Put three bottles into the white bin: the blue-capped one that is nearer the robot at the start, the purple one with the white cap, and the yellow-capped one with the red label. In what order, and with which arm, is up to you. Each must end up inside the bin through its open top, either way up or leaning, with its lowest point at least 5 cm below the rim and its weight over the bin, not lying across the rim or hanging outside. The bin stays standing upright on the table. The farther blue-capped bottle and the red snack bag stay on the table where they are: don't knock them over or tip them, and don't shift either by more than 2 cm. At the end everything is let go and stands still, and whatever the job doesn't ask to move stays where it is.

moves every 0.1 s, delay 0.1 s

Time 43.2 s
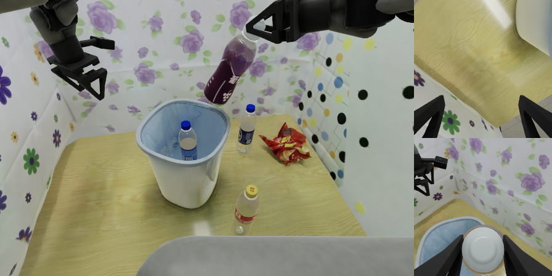C546 R525539366423534553559508580040e608562287 L426581365503600504586500449076e434511284

R498496500
R498496500
R499497499
R499498499
R500498500
R500498500
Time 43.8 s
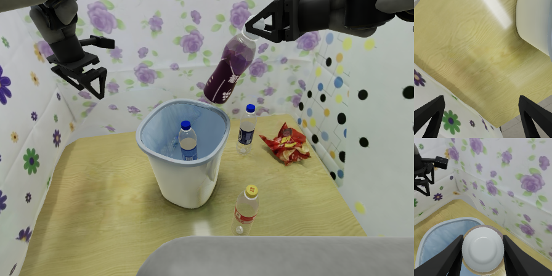C546 R525539366422534553559508581040e608562288 L426580366503600504586500449076e434511284

R500498500
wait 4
R495502497499499499490
R489506495499498498490
R481515492497496496490
R477520490496495494490
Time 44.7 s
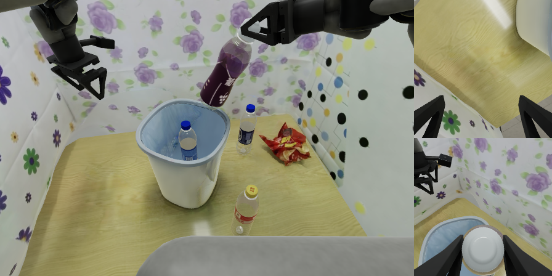C546 R521541365421536550556508582040e607562289 L426580365503600504586500449076e434511284

R480516491497495495490
R482515494498496496490
R479521494498496495490
R475526491497495494490
R485514495498497496490
